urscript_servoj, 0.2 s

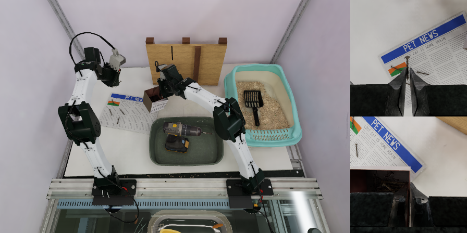R joints 39 133 115 -23 -6 14, 459 102 122, 52 56 -65, 55 -80 -25, 3. L joints 7 114 106 -48 24 40, 487 321 182, 56 -34 -76, -62 -78 -10, 5. Camera -177 -3 949, 51 3 -86, 0 -100 -3
servoj([0.6804, 2.3165, 2.0123, -0.4002, -0.1098, 0.2481]) # right
rq_move(247) # right
servoj([0.1238, 1.9881, 1.8437, -0.8457, 0.4161, 0.7063]) # left
rq_move(241) # left

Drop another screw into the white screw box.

rq_move(255) # right
servoj([0.0672, 1.8913, 1.8020, -0.8615, 0.4787, 0.7495]) # left
rq_move(255) # left
